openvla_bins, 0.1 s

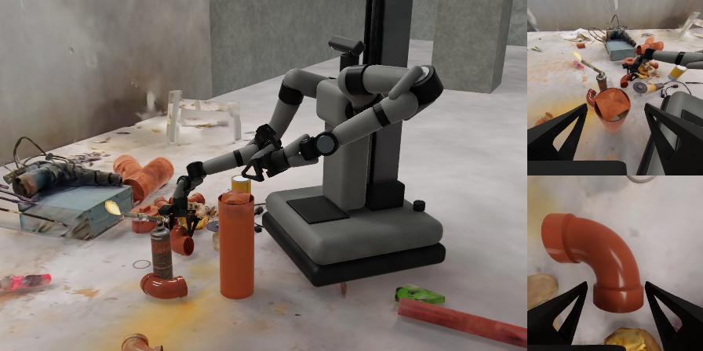R -309 217 2133, 1 100 -5, -90 3 44, 89. L -27 -17 1669, -74 25 63, 57 -28 77, 89. Camera 974, 0 -94 -34

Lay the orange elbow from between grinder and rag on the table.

129 129 128 116 129 132 255 128 128 128 128 128 128 255
